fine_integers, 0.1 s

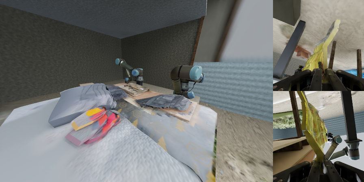R 233 -317 -90, 24 97 -1, -96 24 17, 4. L 282 250 -119, 6 -87 -49, 95 20 -24, 4. Camera 1248 538 358, -73 -59 -35, -63 78 1
23283,-31745,-8987,-9322,14281,11553,417,28182,25019,-11876,13061,18577,-10333,385

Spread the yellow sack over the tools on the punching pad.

23195,-31838,-6584,-9387,14253,11615,39,28199,24945,-9538,13128,18466,-10368,3
